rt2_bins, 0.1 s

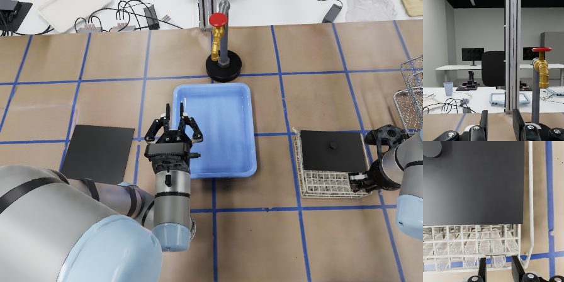R 349 -394 89, 0 0 -100, -6 -100 0, 30. L 523 84 231, 100 1 0, 1 -100 0, 30. Camera 176 -17 806, 41 2 -91, -2 -100 -3

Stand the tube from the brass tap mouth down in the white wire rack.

0 128 128 142 128 128 128 168 128 128 128 128 128 128 167
